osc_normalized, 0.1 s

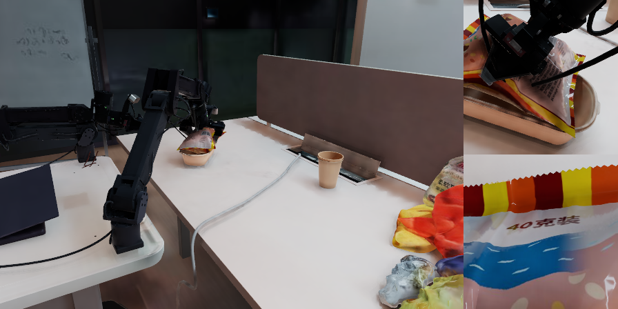R 402 140 73, 32 40 -86, 71 -70 -6, 91. L 220 211 130, 85 -48 -21, -44 -87 21, 92. Camera -122 -987 475, 47 81 -35, 87 -50 0

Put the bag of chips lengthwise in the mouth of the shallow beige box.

[-0.005, -0.007, 0.034, 0.000, 0.000, 0.000, -1.00, 0.000, 0.000, 0.000, 0.000, 0.000, 0.000, -1.00]
